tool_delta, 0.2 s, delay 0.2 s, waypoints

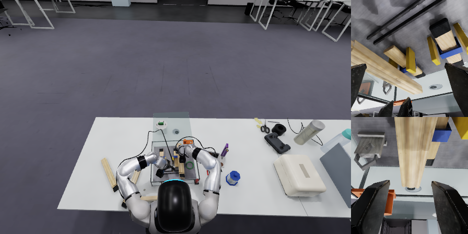R 50 922 494, -3 89 45, -100 0 -8, 41. L -32 920 389, 17 94 29, -86 0 51, 80. Camera 1027, 1 76 65, 100 -2 0

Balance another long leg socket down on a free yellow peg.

R501502497500500501499 L501499500500500501501
